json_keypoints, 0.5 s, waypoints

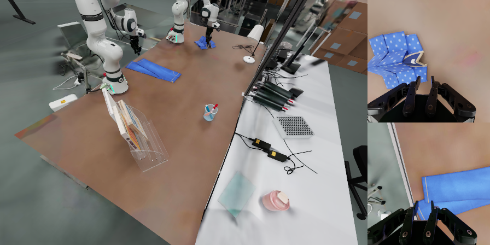R -114 -118 96, 1 0 -100, 98 -21 1, 41. L 366 561 91, 0 0 -100, 66 -75 0, 33. Camera 857 -1154 869, -20 55 -81, 89 45 9
{"right": {"points": [-115.3, -117.7, 216.4, -143.8, -111.6, 96.1, -84.6, -124.3, 96.7]}, "left": {"points": [366.7, 560.3, 211.4, 383.7, 540.7, 91.4, 349.1, 580.4, 91.5]}}

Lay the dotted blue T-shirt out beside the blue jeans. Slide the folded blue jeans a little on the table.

{"right": {"points": [-115.2, -105.7, 137.4, -145.1, -102.5, 17.4, -85.5, -109.1, 17.4]}, "left": {"points": [365.2, 560.4, 140.3, 381.7, 541.1, 20.1, 347.3, 580.8, 20.4]}}
